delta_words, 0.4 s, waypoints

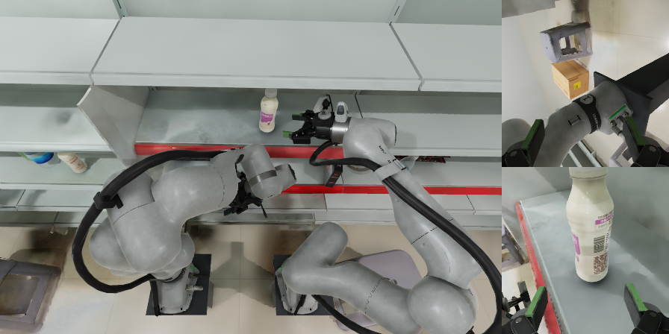R 150 669 606, -85 35 40, 44 2 90, 86. L -115 910 375, -81 57 -17, 58 81 -6, 86. Camera 1054, 2 84 53, 100 -2 0

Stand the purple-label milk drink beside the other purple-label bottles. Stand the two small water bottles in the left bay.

R left 1 up 2 away 13 tipaway 1 L right 48 down 9 away 31 tipaway 19 tipleft 3
